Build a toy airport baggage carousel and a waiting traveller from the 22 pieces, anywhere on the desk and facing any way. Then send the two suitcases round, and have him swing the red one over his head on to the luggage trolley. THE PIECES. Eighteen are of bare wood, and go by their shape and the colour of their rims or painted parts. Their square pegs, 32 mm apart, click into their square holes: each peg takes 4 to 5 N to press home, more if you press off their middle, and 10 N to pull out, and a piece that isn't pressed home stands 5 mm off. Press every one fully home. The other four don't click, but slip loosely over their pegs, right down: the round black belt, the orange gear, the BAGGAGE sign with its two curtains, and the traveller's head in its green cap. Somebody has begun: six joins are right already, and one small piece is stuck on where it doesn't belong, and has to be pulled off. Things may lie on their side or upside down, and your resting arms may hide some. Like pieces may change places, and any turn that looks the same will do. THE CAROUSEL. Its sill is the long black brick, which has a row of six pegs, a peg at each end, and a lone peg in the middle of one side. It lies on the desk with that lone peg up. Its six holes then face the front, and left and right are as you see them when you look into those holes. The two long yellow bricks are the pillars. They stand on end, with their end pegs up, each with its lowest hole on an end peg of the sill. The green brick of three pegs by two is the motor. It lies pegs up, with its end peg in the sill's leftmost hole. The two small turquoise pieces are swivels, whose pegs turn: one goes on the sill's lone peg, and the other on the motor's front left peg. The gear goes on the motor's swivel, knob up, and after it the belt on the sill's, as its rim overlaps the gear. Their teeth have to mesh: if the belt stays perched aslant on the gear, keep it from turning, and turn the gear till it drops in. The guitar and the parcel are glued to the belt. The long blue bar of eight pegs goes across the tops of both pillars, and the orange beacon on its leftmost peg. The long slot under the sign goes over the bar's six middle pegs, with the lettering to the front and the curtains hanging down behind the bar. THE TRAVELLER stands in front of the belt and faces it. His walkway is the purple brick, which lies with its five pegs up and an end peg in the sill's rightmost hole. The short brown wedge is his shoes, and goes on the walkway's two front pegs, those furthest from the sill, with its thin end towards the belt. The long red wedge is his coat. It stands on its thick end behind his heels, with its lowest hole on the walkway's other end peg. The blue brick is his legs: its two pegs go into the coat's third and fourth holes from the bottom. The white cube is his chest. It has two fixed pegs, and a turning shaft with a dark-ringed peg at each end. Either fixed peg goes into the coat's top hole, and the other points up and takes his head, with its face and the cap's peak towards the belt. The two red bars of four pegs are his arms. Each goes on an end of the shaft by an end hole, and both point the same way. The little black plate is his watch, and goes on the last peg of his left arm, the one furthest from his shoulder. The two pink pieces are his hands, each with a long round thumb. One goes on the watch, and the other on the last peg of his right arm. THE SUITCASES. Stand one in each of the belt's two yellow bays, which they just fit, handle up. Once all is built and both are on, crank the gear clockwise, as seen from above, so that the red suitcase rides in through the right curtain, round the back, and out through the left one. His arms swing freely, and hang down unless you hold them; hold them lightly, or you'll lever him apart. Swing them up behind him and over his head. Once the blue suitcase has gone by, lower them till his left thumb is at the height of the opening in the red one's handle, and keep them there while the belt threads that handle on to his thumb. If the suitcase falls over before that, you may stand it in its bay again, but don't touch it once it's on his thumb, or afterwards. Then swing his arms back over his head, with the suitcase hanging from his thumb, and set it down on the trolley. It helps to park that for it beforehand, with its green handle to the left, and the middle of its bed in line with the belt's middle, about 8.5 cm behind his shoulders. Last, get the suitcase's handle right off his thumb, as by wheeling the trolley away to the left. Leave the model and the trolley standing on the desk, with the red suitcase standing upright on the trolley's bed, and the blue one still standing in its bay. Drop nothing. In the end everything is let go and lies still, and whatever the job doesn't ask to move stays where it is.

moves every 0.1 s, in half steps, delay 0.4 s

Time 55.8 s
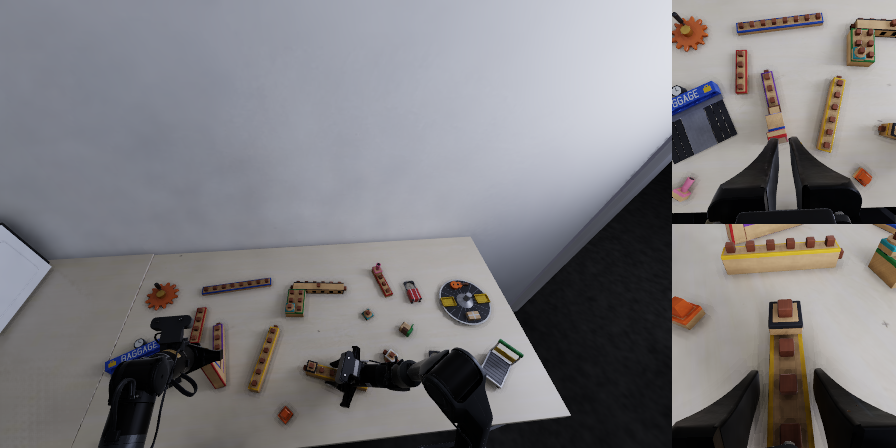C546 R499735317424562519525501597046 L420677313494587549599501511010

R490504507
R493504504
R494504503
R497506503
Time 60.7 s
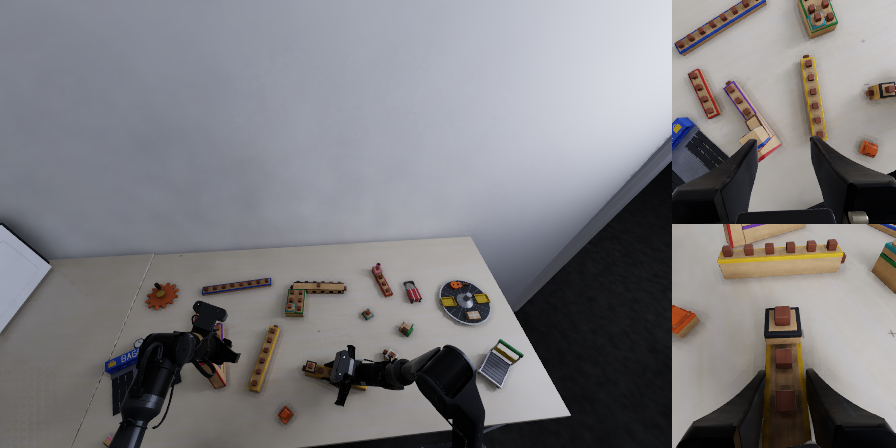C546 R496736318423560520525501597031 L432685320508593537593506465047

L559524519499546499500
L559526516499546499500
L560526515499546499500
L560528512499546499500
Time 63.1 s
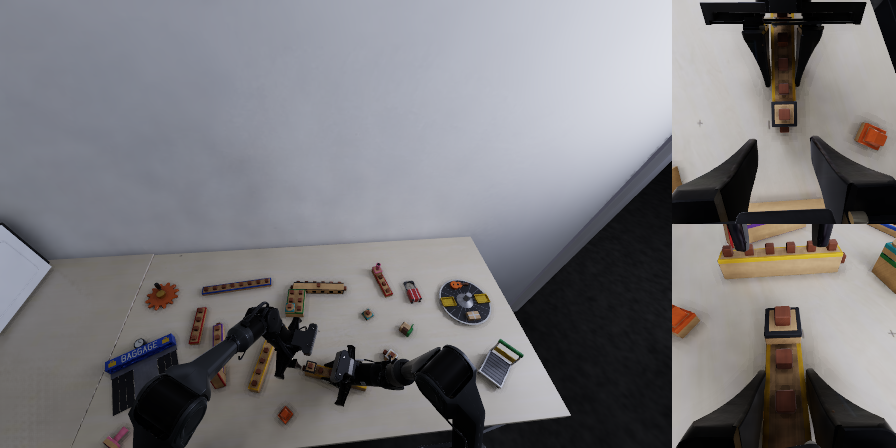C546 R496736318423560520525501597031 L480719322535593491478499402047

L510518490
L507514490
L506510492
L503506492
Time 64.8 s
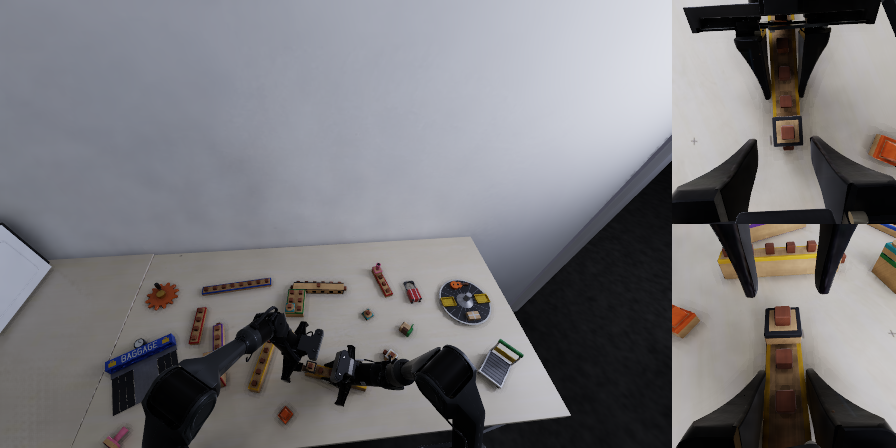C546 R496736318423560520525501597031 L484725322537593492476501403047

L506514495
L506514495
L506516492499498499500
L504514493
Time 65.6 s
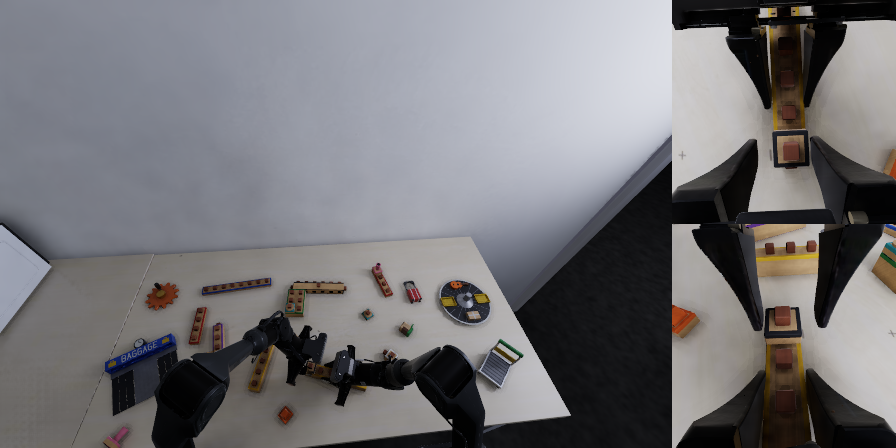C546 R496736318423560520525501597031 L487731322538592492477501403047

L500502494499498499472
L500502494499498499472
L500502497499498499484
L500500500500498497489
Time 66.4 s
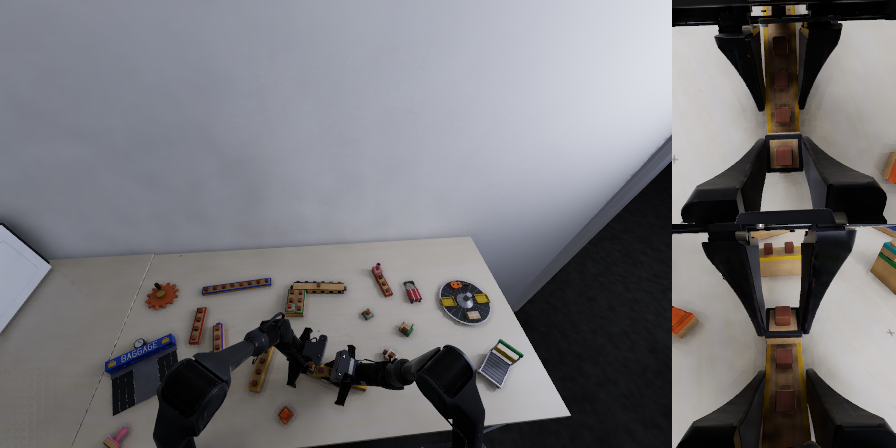C546 R496736319423560520526501597031 L487732321538592491477500403030

hold
hold
hold
hold
R510516493496500493490 L506492503
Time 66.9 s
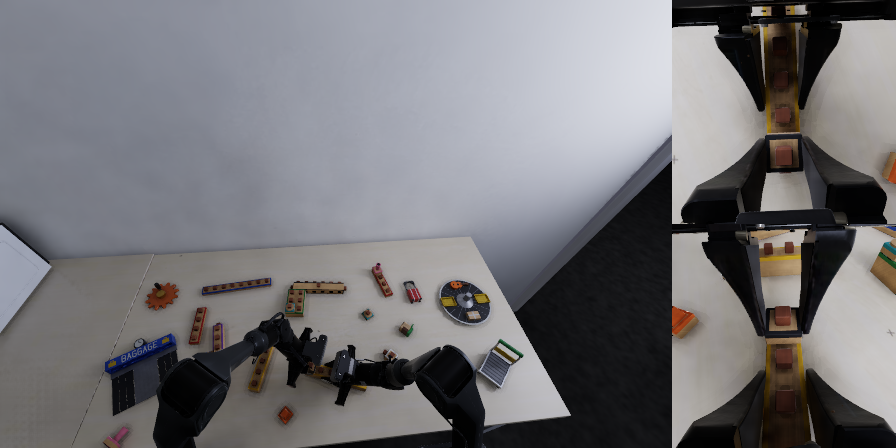C546 R496736319423560520526501597031 L487732321539592491476500403030

R517530489495500489490 L508484506
R522538488493500484490 L510480507
R527544485493500481490 L512476510
R532550484491500479490 L514472512503498497490
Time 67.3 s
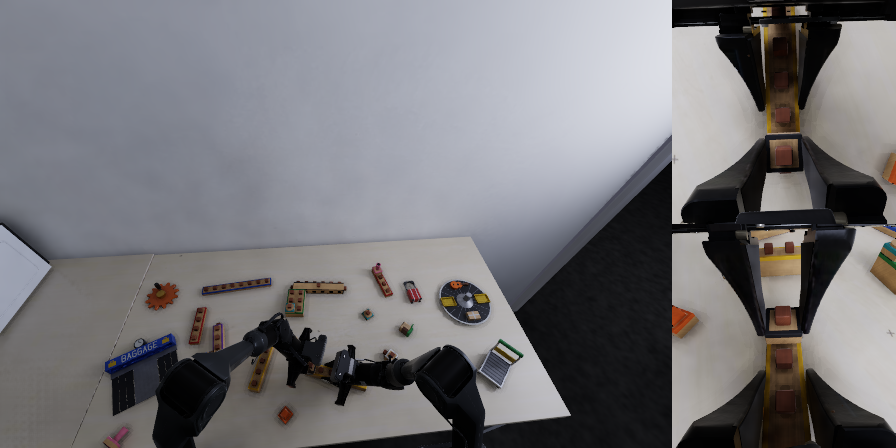C546 R496736319423560520525501597031 L487732321539592491477500403030

R533552480491500479490 L515470513504498496490
R535554481489500477490 L517468515506498495490
R537558478491500476490 L517466515506496495490
R540562479489500474490 L518462516506496495490
R542564477488500473490 L519462518507496493490
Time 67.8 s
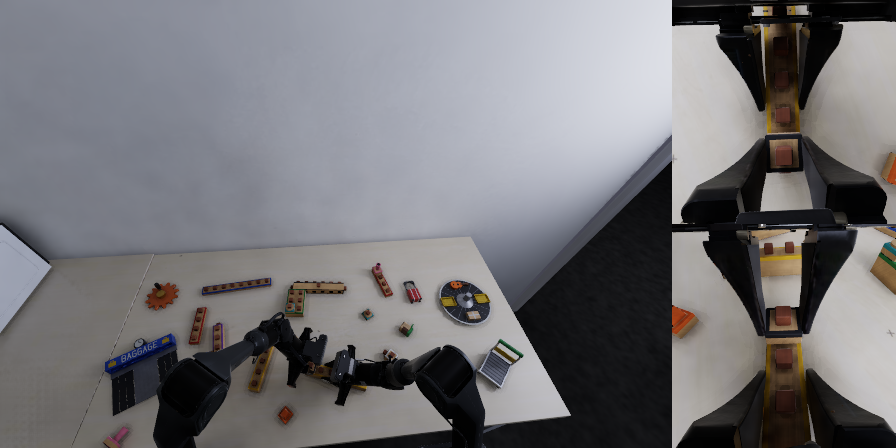C546 R496736319423560520525501597031 L487732321538592490477499403030

R542566477488500473490 L518460519507496493490
R543568476487500471490 L519458520507496493490
R543568476487500471490 L521458519507496493490
R545568477487500471490 L519458520507496493490
R545568477490500471490 L519458520507496493490
R543568476490500471490 L521458519509496492490
R543568476487500471490 L519458520509498492490
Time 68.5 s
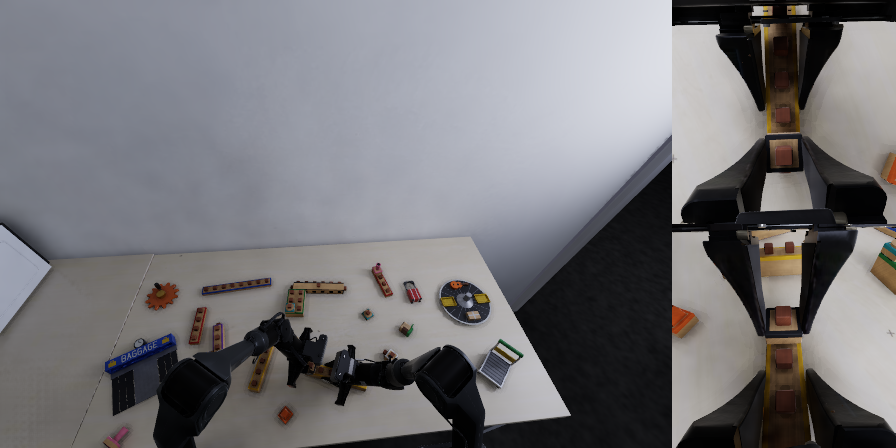C546 R496736318423560520525501597031 L487732320538592490477499403030

R543568476487500471490 L519458520509498492490
R545568477487500471490 L519458520509498492490
R545568477490500471490 L519458520509496492490
R546570476488500470490 L519456520507498493490
R546572476488502470490 L516454520506500495490
R546572476488502470490 L516456520506500492490
R547572475487502468490 L518458519506500492490
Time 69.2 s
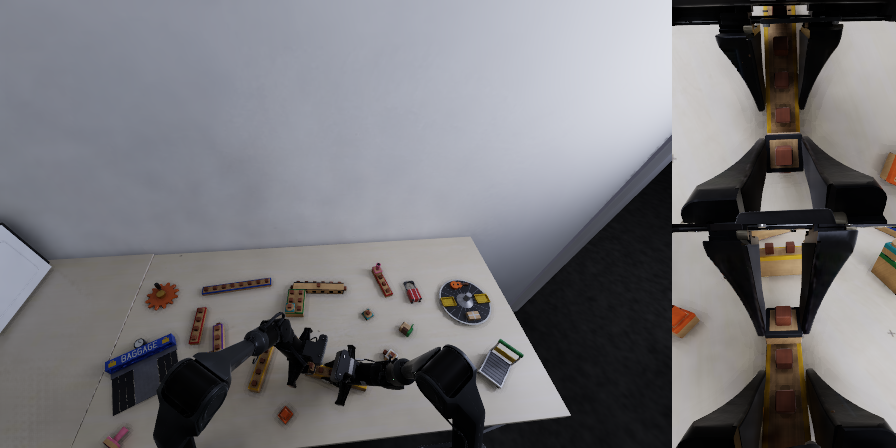C546 R496736318423560519525501597031 L487731320538592490478499403030

R547574475487500468490 L519460518506500492490
R547574475487500468490 L519460518506500492490
R547570475488500470490 L516468517507498493490
R547570475487500468490 L508488506
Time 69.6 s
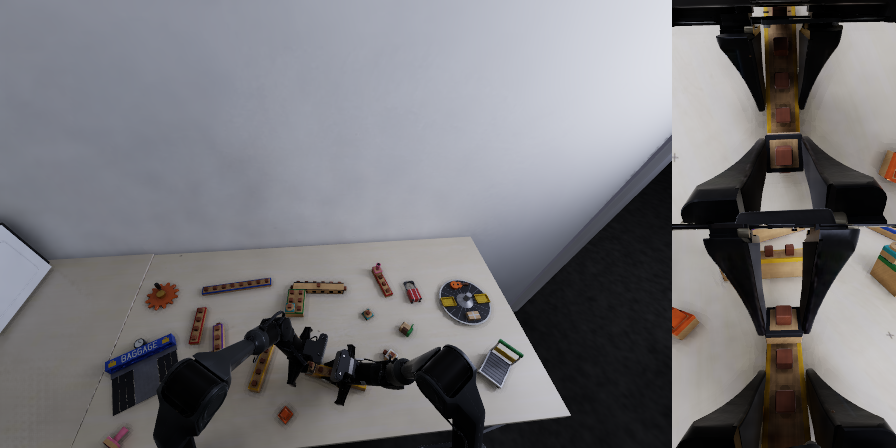C546 R496736319422560520525501597031 L487731321537592490477498403030

R546570473487500468490 L499502496
R547570475488502470490 L497504494
R547570475488500470490 L497506494
R546570473488500470490 L497506494
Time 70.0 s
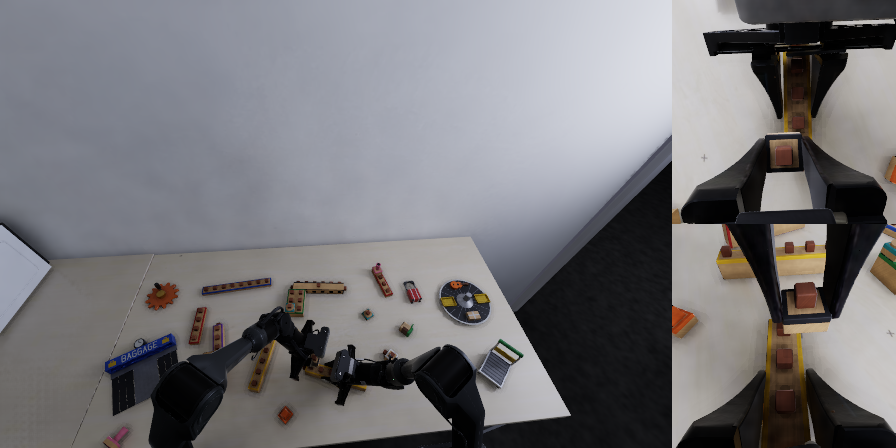C546 R496736319423560520525501597031 L490725324542591494478504402030

R530546485492502480490 L497506494
R516522496498502489490 L497506494
R506504503499502496490 L497506494
R507508502 L497504494
R510512499499502493490 L497504494
R511514500499502493518 L496504496
R511514500499502493518 L496504496
R511512500499502493512 L496506496
R510512499499502493500 L496506496
R510512499499502493500 L496504496
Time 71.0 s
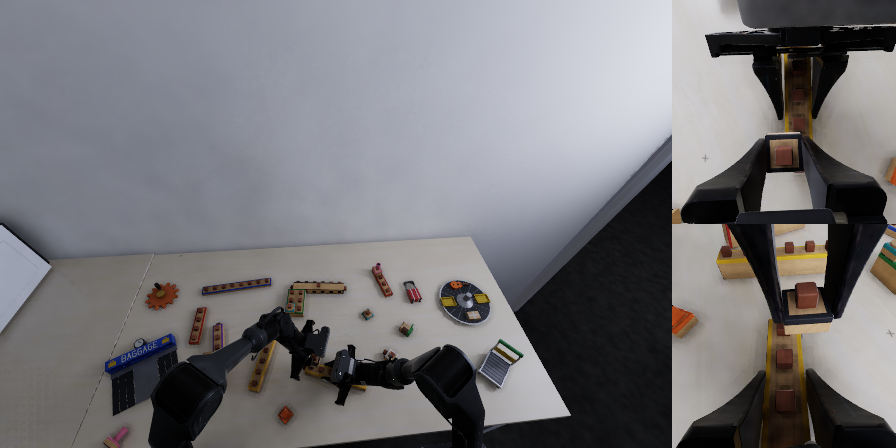C546 R496736319423560520525501597036 L490725324542591494479503402030

R511512500499502493500 L496504496
R521506496497502491500 L494496500
R533500494497502491500 L491486503499498501490
R550482489499502493500 L480486522498488504490
R561464492 L465492536497478506490
R549442514511506498500 L453502547496472507490
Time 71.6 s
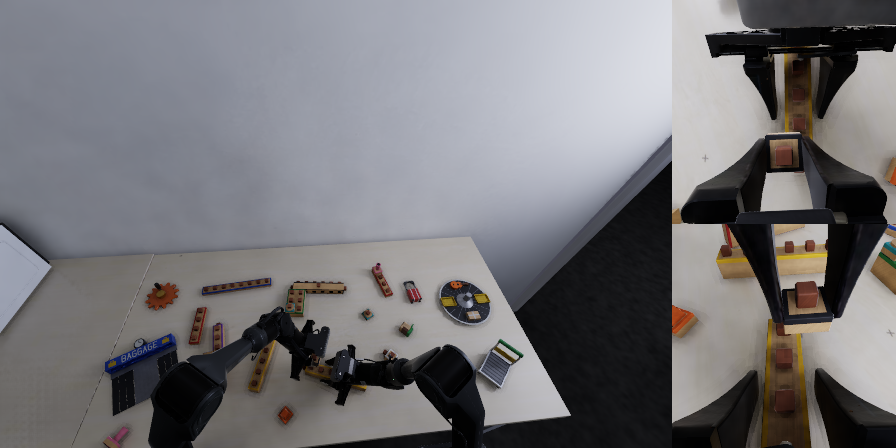C546 R496736319423561520525500597048 L490724324542591494479503402030

R536428535520508498500 L446506551496470507490
R526428545526510498500 L449508548496472507490
R524428554526514498500 L448512547497470508490
R521426560527516497500 L445512546497470508490
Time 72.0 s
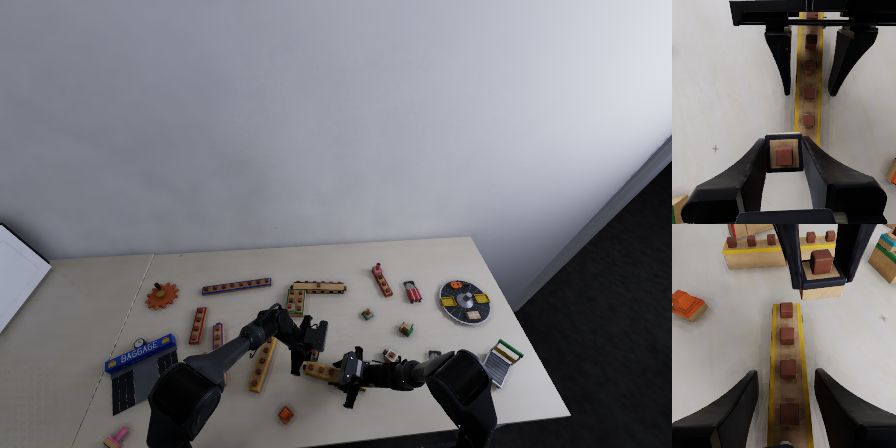C546 R504732316425563519525500597048 L488722329543590498489503401030

R519424567528518498500 L443514545496470507490
R526426572526524498500 L438514551496468507490
R533430576524528496500 L433514552496466507490
R535438572520528498500 L439512546497470508490
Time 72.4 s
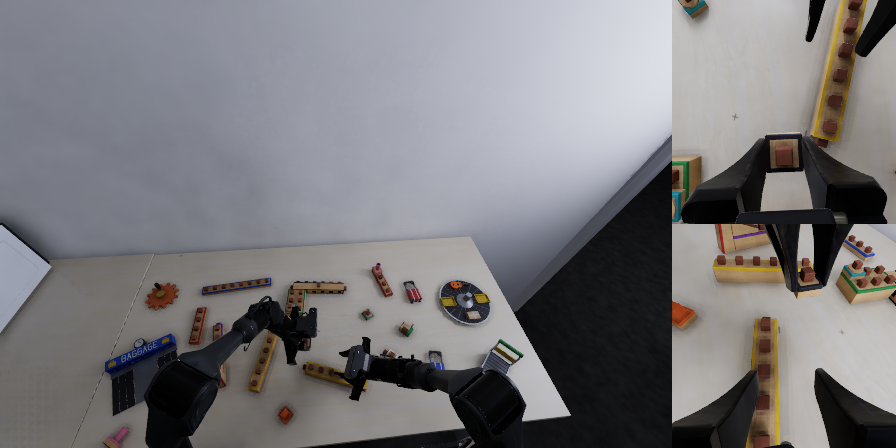C546 R507722323427561531529486595048 L481721336541591504506502400030

R542438571518532499500 L436512543496470507490
R548436568517536498500 L432512545497468506490
R546442561514534498500 L437514541497470506490
R555440558510536499500 L432514542497468506490
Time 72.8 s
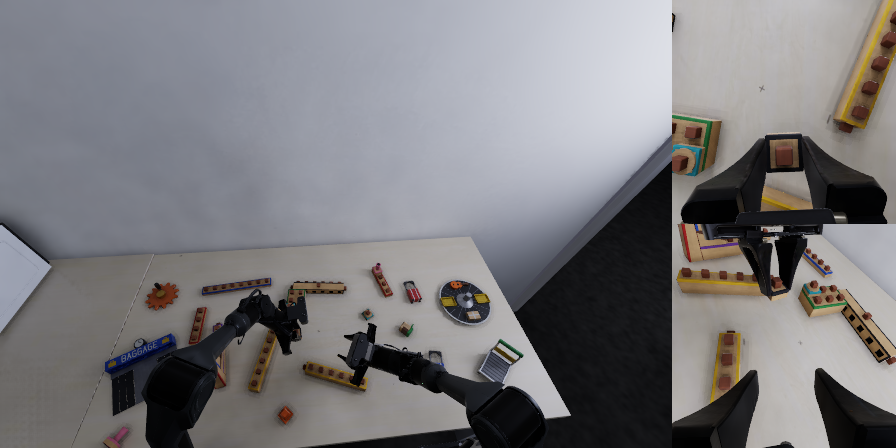C546 R511712333433558546539474589048 L473722344538592510525500403030

R562440554507538499500 L427512542497466506490
R555444547506534500500 L434512535497470506490
R561444541501536501500 L427512536497468506490
R567442536500540503500 L421512539497466506490
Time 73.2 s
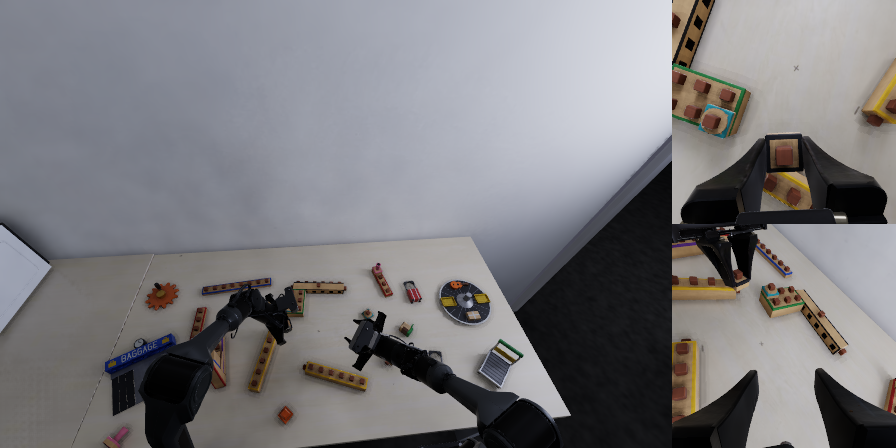C546 R517705341443556560551467579048 L464722351535592515541500409031

R559450530498534504500 L431512532497472506490
R562450524497536506500 L427512530497470506490
R567448522497540506500 L420512532498466504490
R560452517497534506500 L428512526498470504490
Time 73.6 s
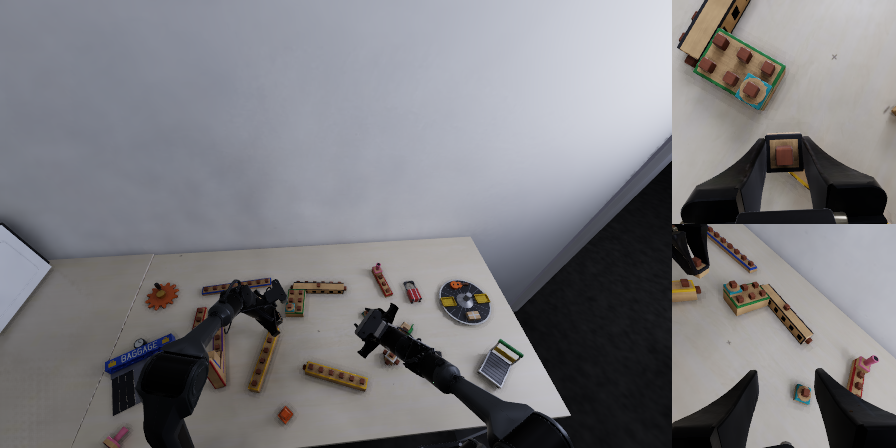C546 R526698347456556570564465568048 L454722357531593521558499418031

R565450513497536508500 L423512526498468504490
R569450509497536506500 L417510526498466504490
R558456506498532507500 L426510520498472504490
R558458497493534510500 L420510520498470504490
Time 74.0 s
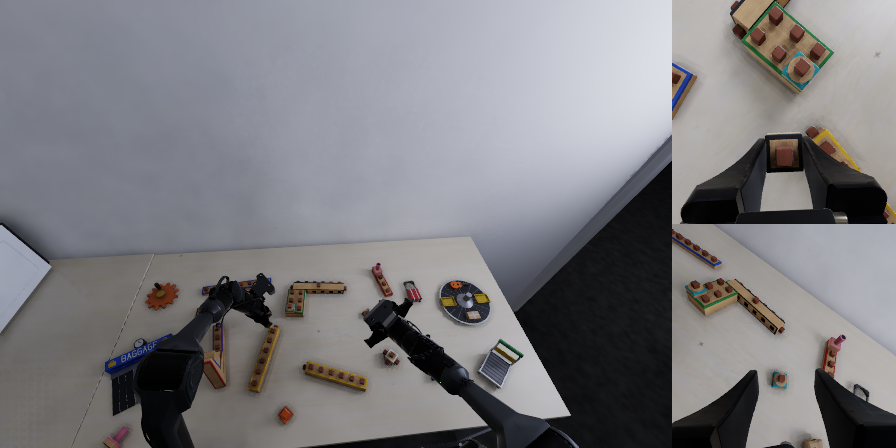C546 R535693350469558576576468556048 L444723362526593526572499430031

R560460488488534511500 L415512520498468504490
R553464486490530510500 L425512516498472504490
R547466475487528512500 L418512515498468504490
R546466467483528514500 L412510514497466503490
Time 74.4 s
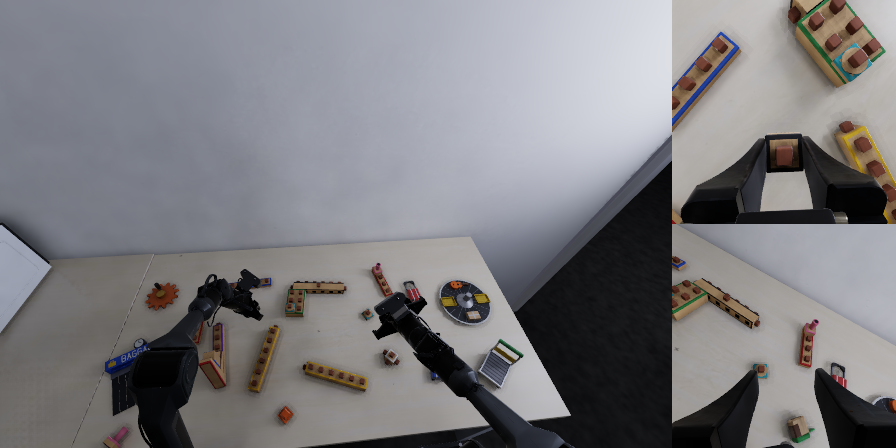C546 R543688351480559578585470544048 L433723365522593530582499443031

R540468470485524514500 L420510512497470503490
R537470460483522514500 L416510510500470503490
R537470452481524515500 L411512507500468503490
R532470456484520515500 L421512506500472503490
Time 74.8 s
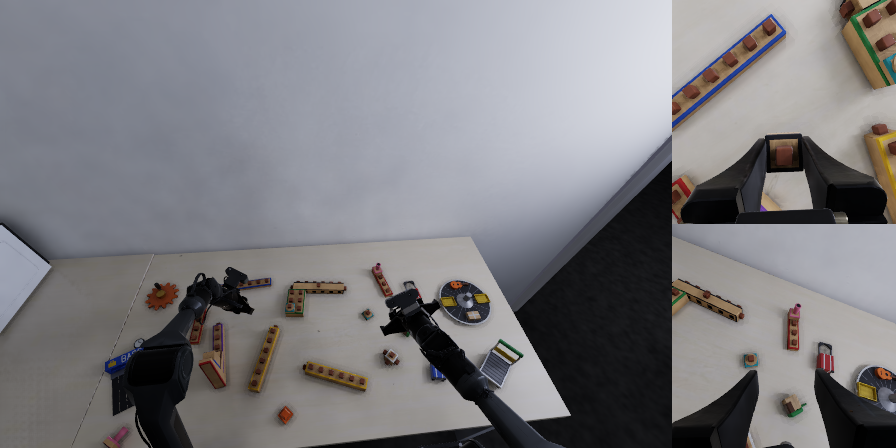C546 R551684348490565575592477532048 L422723368516593533591499460031

R526470446481520518500 L415510503500468503490
R520470437478518521500 L409510500500466503490
R516474441481514518500 L418510500500470503490
R509474437481512518500 L418512498500472503490
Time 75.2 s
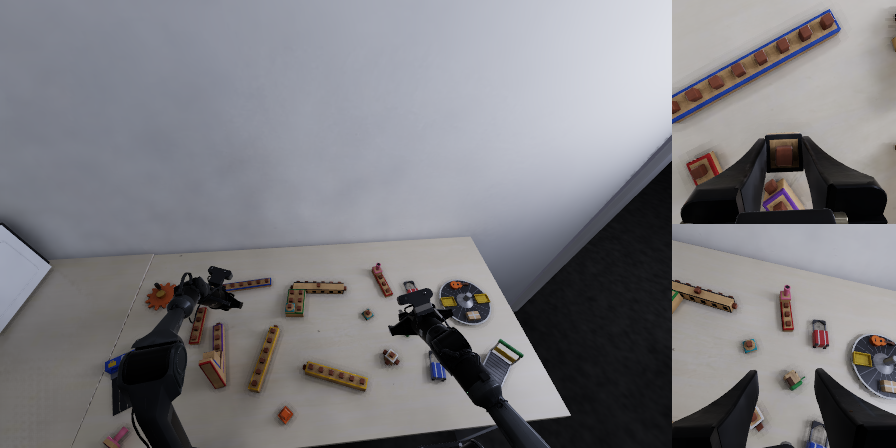C546 R556681341494572569597487522048 L410724370510593536597498477031

R505476438483508516500 L422512496500474503490
R502476441483508516500 L429512495500476503490
R500480448487506515500 L438516495498480504490
R499484455488502514500 L449518496498484504490
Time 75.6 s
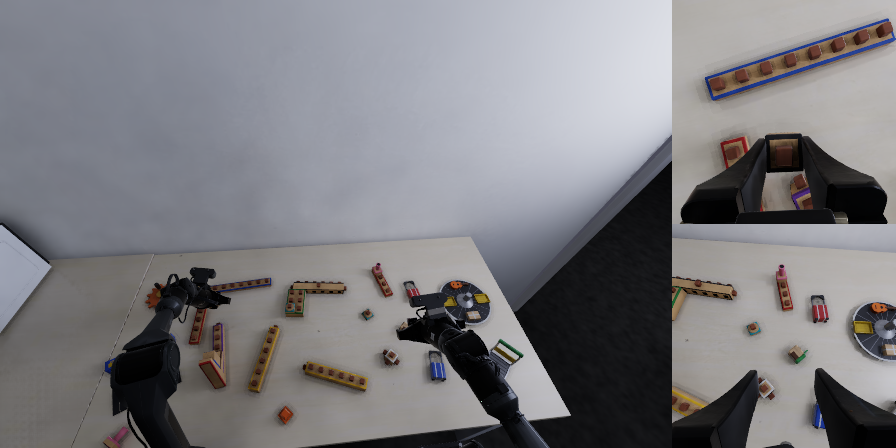C546 R559678332493579561599498515048 L399724371504592538600498494031

R497486462491502511500 L459520495498488504490
R497486467493500510500 L465520495497490503490
R496486476497502508500 L470516495497494503490
R498490483498500507500 L478520494
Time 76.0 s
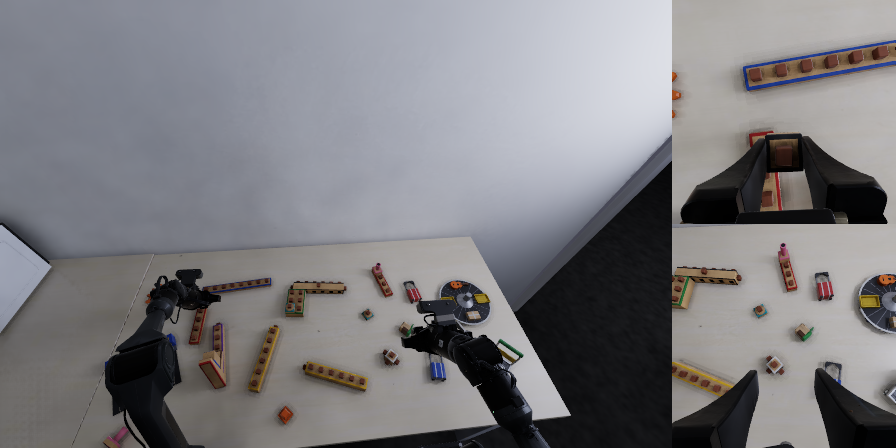C546 R559676324489584553599506511048 L390725370500592539600497507031

R498494489 L483522497
R498500489 L486526497
R499504487 L487530495
R499504490 L489526494
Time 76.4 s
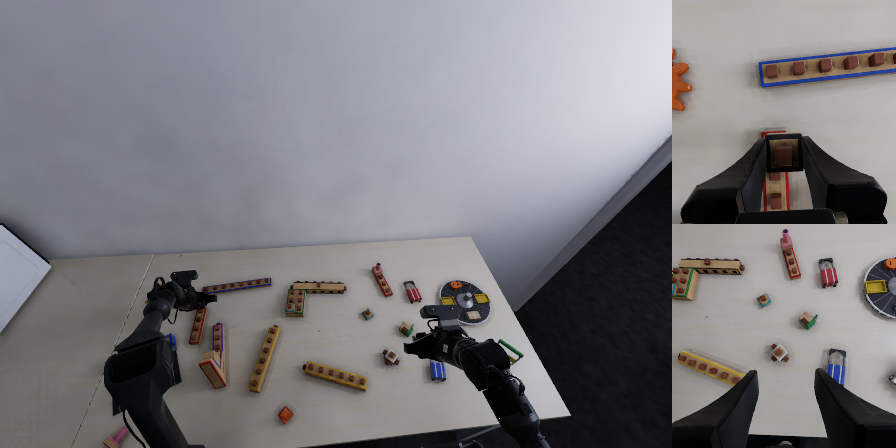C546 R559676320487586550599509511048 L387727370498592539599497511031

R497498494 L490522490
R497494497503500506500 L492518488
R496492498503500506500 L493518490
R496492498504500504500 L492516491
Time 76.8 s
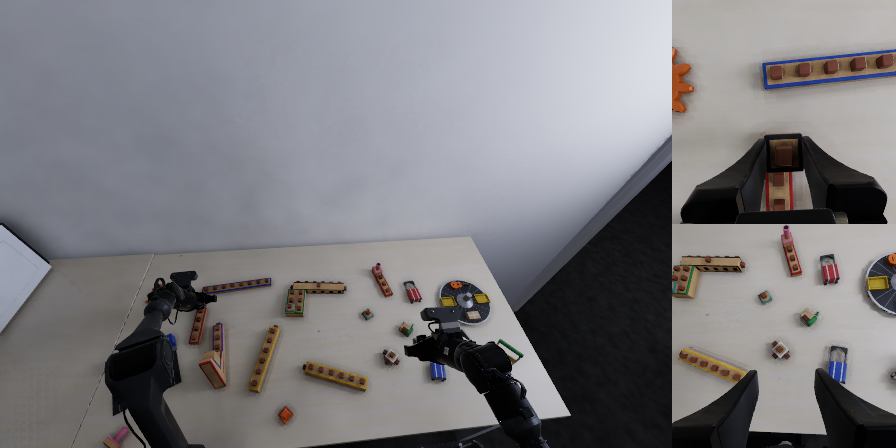C546 R559677319487586549599509511048 L386728371497592540599498512031

R497492500 L492516491
R497492500 L492516491
R497490500504502504500 L492516491
R497490500504502504500 L492516491
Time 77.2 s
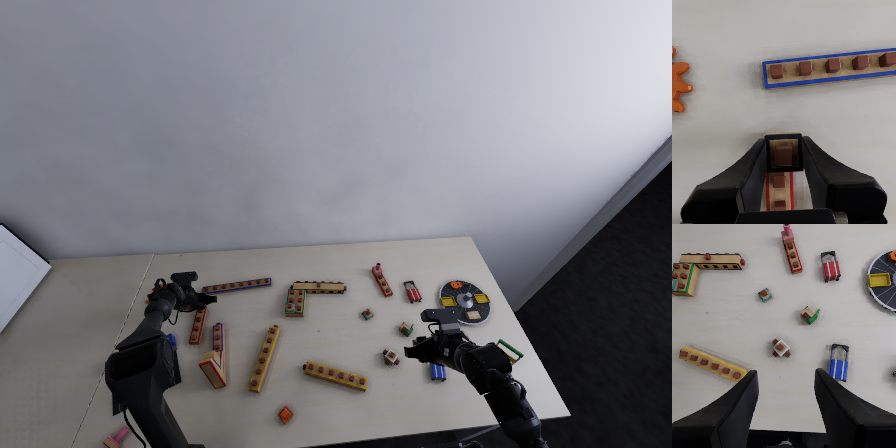C546 R559677318486586549599510510048 L386729371497592540599498511031

R497490500504500504500 L492514491
R497490500 L492514491
R497490500 L493512493
R497490500 L493512493
R497490500 L493512493
R497492500 L493510493
R499492501 L495510491
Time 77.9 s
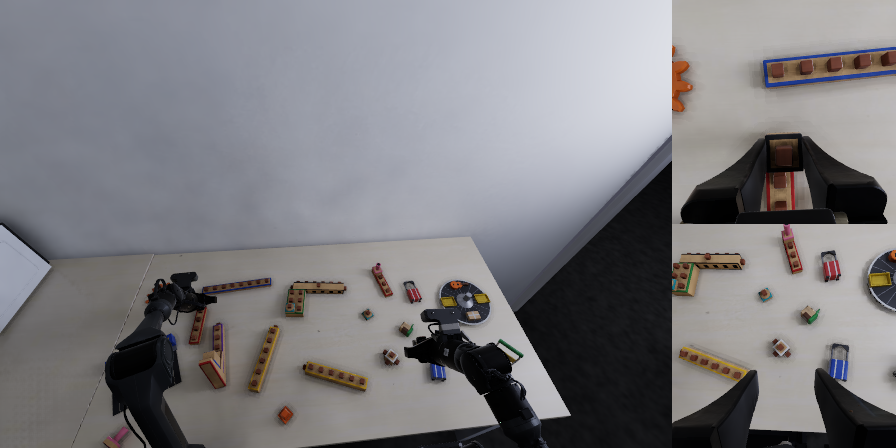C546 R559677318486586549599510510048 L386729371497592539599498512031

R499494501 L495510491
R499494501 L495510491
R499494501 L495510494
R499494501 L495508494
R499494501 L495508494
R499494499 L495508494
L496506496
L496506496
L496508496
L496508496
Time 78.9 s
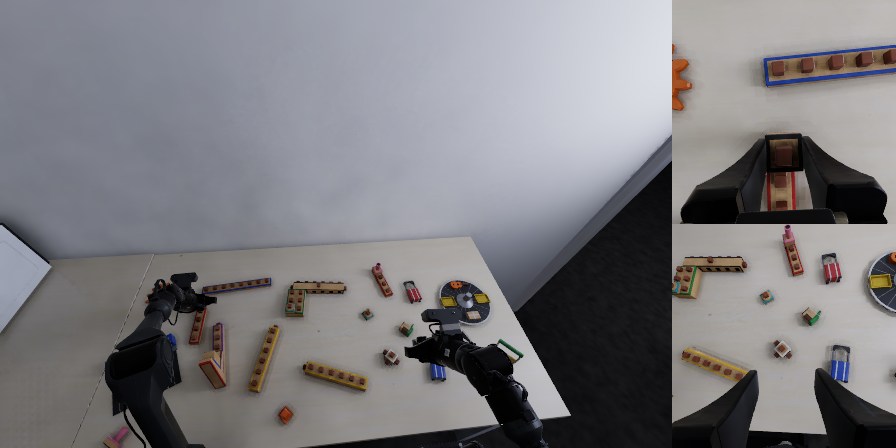C546 R559677318485585550599511510048 L386730370497592539599498512031

L495512491
L492516488
L492518488
L495514491
L497510494
L499506496
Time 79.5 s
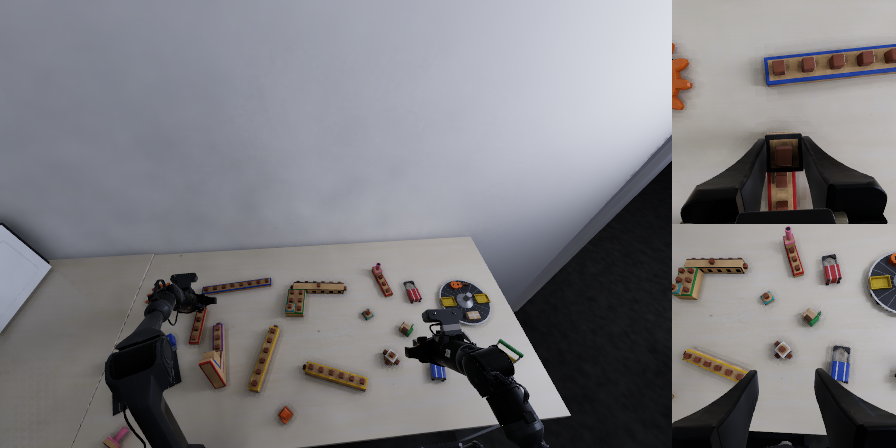C546 R559676318485585550599511511048 L385731370497592539599498511031

L499506496
L499506496
L499506496
L499506496
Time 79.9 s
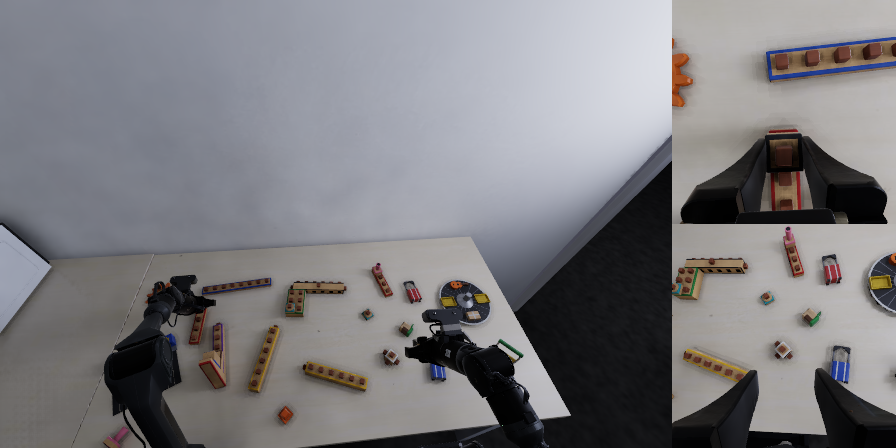C546 R559676318485585550599511511048 L385732369497592539599499511031

L497506497
L499504499
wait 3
L501508501
L503514500
L504518502
L506516503
L504512502
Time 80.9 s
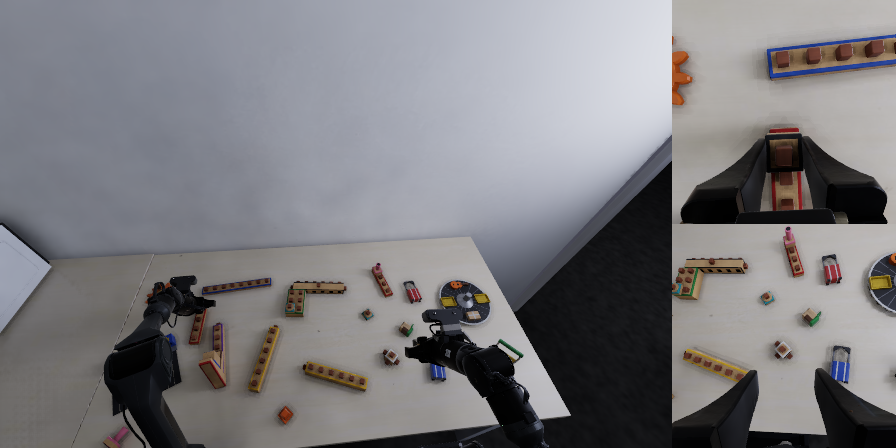C546 R559676318485585550599511511048 L385732369497592538599499511031

L504512496
L504512496
L504512496
L504512496
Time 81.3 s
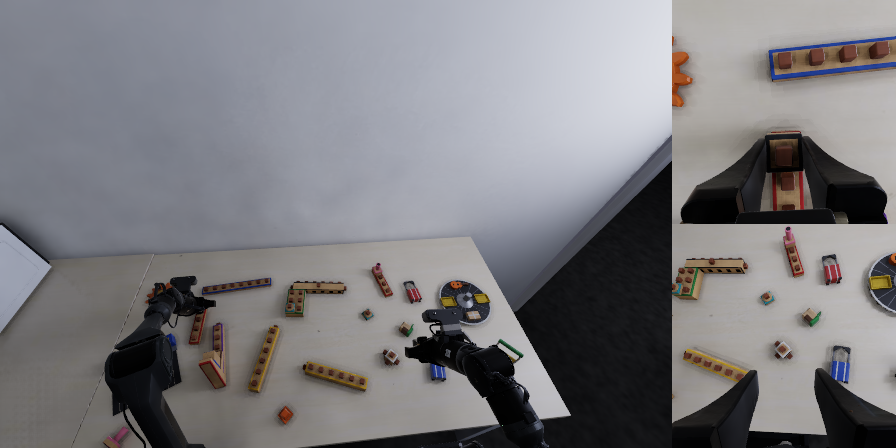C546 R559676318485585550599511511048 L384733369496592539599499512031

L504512496
L504512496
L504510496
L506506495
L504502493
L507504493
L512504492497500497490
L512506492
L514506492
L514506492494502497490
L513506490494502497490
L509508492
L503512494496502498490
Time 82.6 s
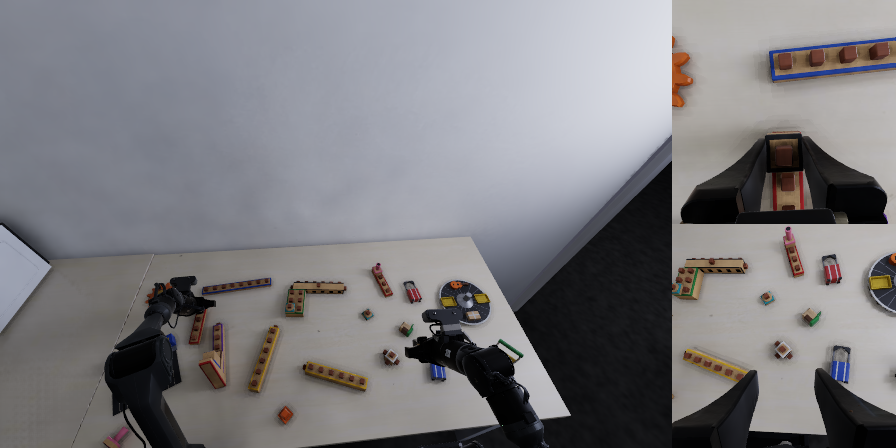C546 R559676318485585550599511511048 L384733369496592540599499512031

L500514494497500500490
L500514494
L502514496
L502514496
L502514496
L502514496
L500514494
L500514494
L502514496
L509508495496502498490
L514502492494502497490
L519504491494502497490
L522508488493502496490
L524508488493502496490
L526508487493502496490
L523508487493502496490
L516502493
L506498497
L500500500500500500490
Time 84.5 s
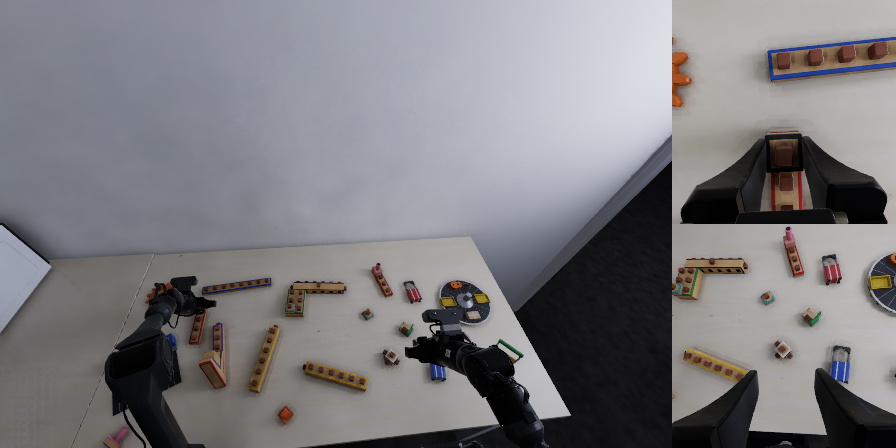C546 R559676318485585550599511511048 L386734368497592539599499511031

L496502501
L491504503
L490504504501500501490
L491502505
L494500505
L493500504
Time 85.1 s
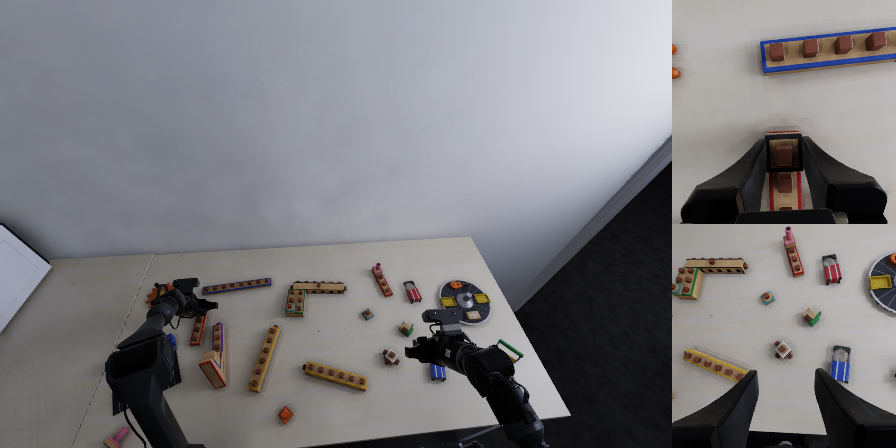C546 R559676318485585550599511511048 L386735368497592538599499511031

L493500504
L493500504
L494500505
L494500505
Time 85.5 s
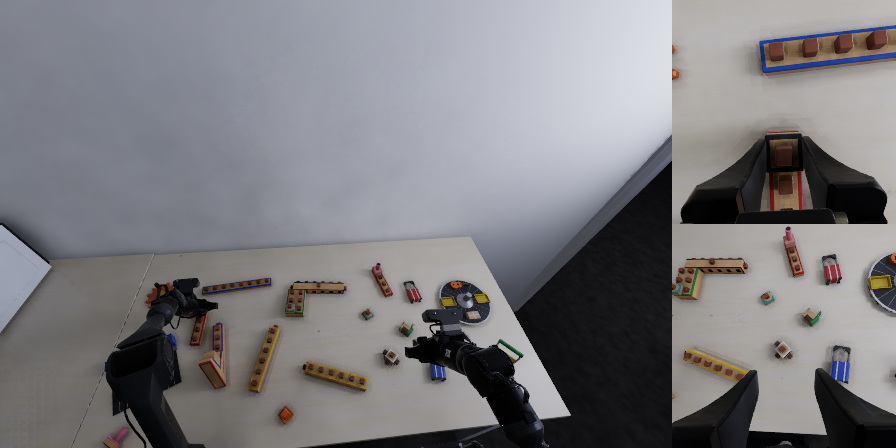C546 R559676318485585550599511511048 L386735368497592538599499510031

L494498503
L496498504
L496498504
L499518493497498494490
L505536485493498490490
L508546476488498490490
L511554468483500491490
L517566459479502489490
L520576451475502488490
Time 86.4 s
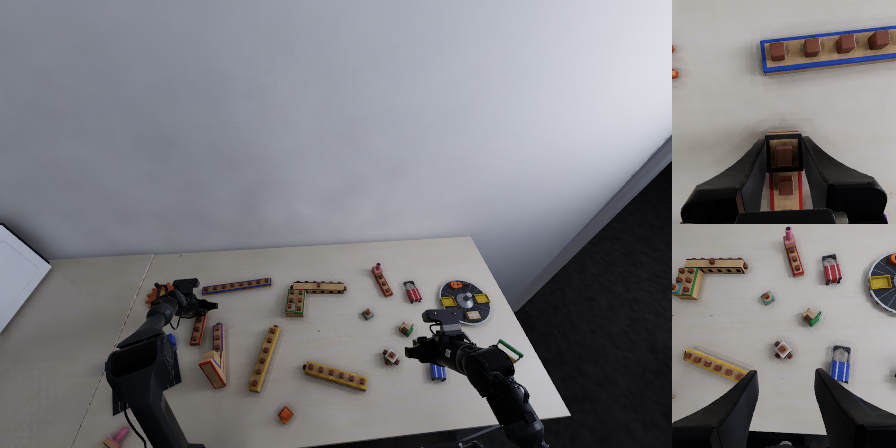C546 R559676318485585550599511511048 L386736368498592539599497511031

L524586441471502486490
L529596434466502485490
L527594436468502486490
L526588440469502488490
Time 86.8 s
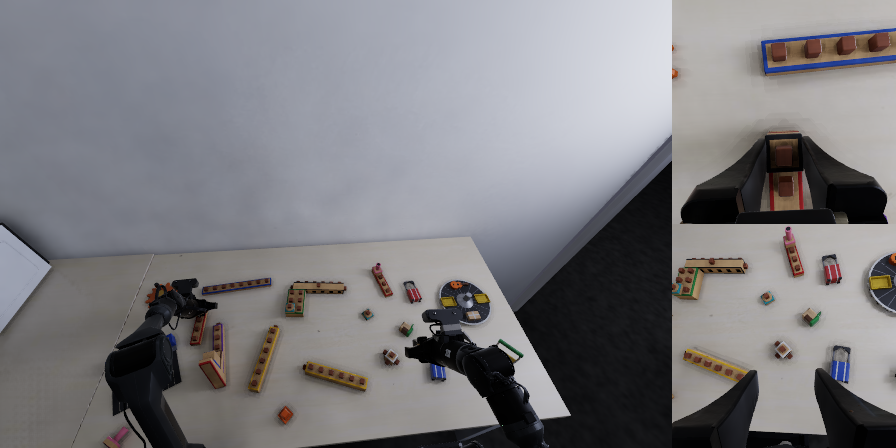C546 R559676318485585550599511511048 L386736368499592539599496511031

L512546469485500492490
L499508499499498499490
L499506501500498500490
L496496507503498500490
L496500504
L497502503
L497502503
L497502503
L497502503
L497502503
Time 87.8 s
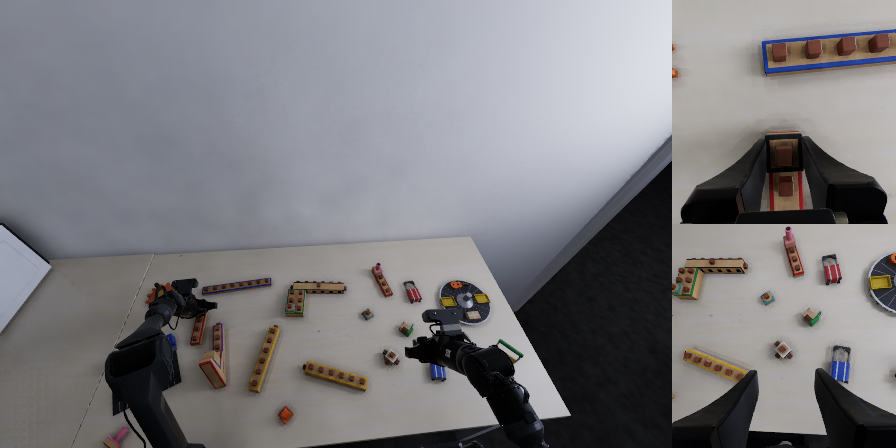C546 R559676318485585550599511511048 L386736368499592539599496512031

L497502503
L497502503
L497502503500500500517
L497502503500500500517
L497500503500500500512
L496488504
L497482506
L496482507
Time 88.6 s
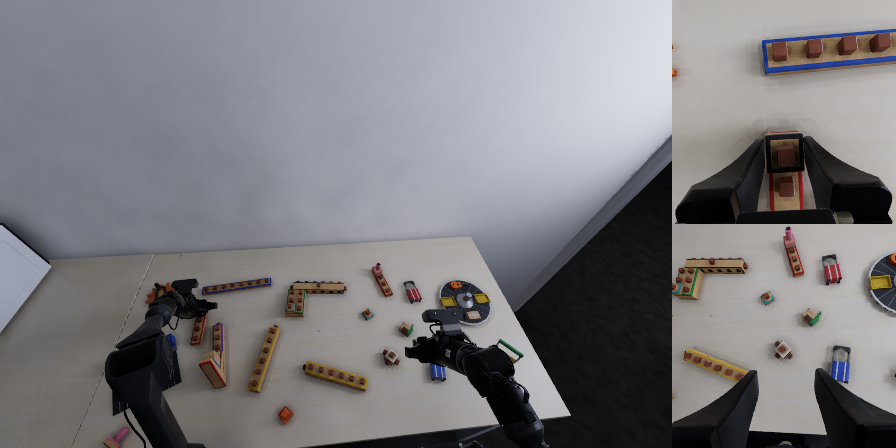C546 R559676318485585550599512511048 L386738368500593538599495512045

L496482507
L497470500
L497458494
L498436480501500501500
L498418466500502503500
L489428442490510507500
L480446423480516511500
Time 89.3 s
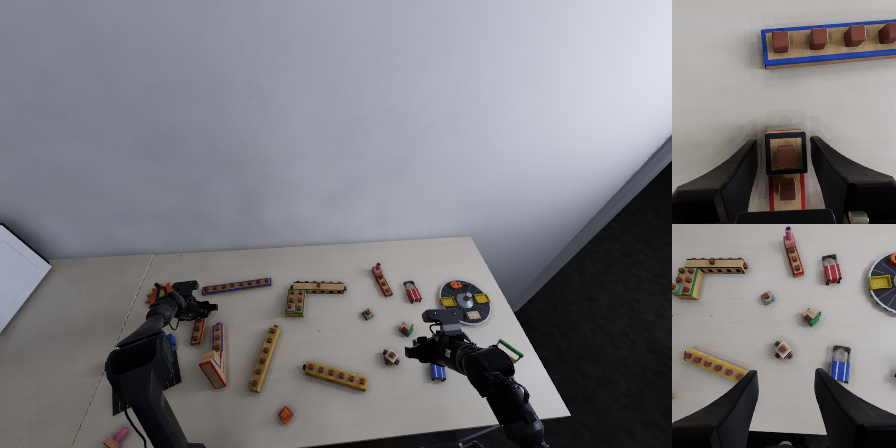C546 R559676318485585550599512511048 L385738368500593538599495512047

L478464422476518512500
L477474417473518512500
L476474413471518513500
L474476417474518513500
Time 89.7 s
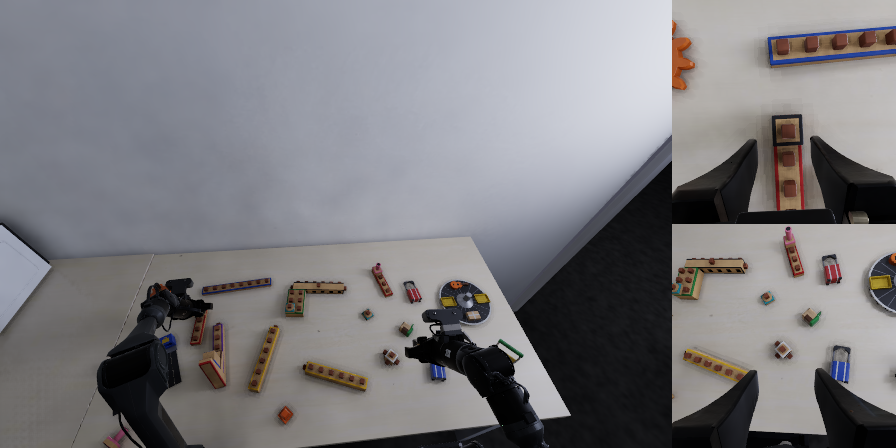C546 R559676318485585550599512511048 L384728361499594535599497510047

L473476413473516512500
L470476410471516513500
L473478413473514512500
L470480410470516512500
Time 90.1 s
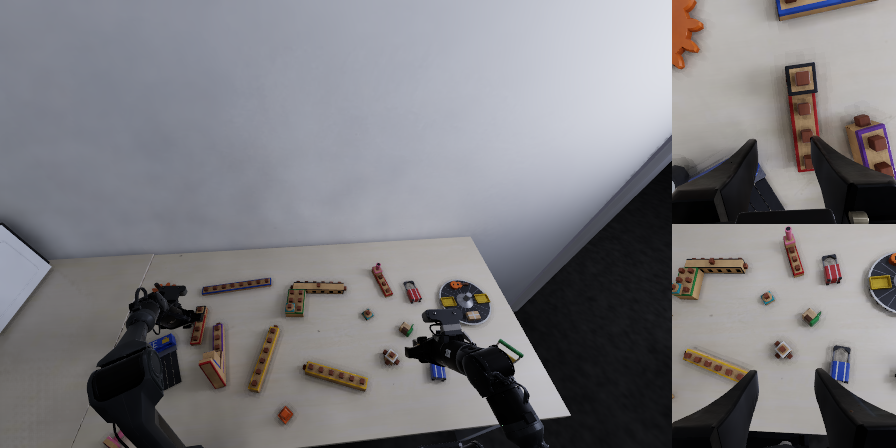C546 R559676318485585550599512511048 L380726349497598521600503501047

L469482409469514510500
L470482410469514510500
L473484407469514510500
L473486404469514510500
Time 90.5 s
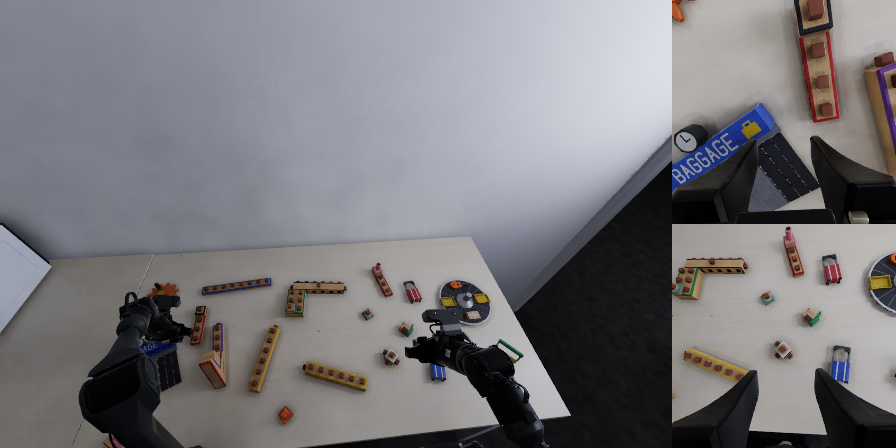C546 R559676318485585550599512511048 L376725336493599508599508493047

L473488410470514509500
L473490407469514508500
L474490406466514507500
L477490412469512508500
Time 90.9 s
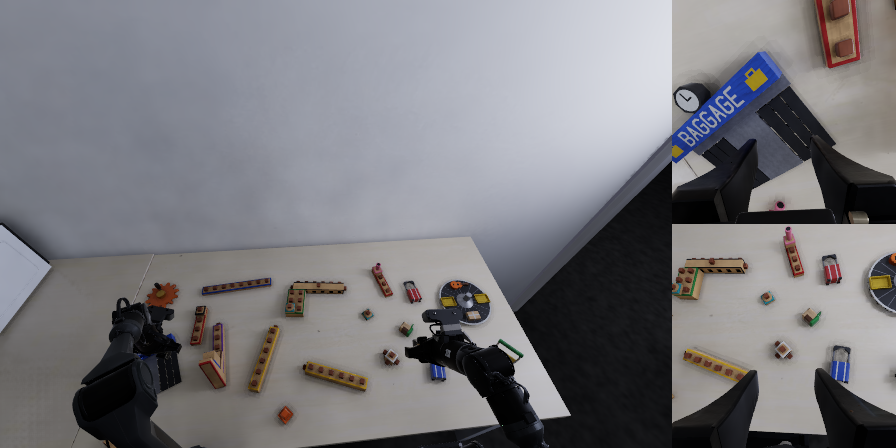C546 R559676318485585550599512511048 L371725323489599492598510484047

L479492410467514506500
L479494407467516506500
L480492415470516503500
L481492416470514503500
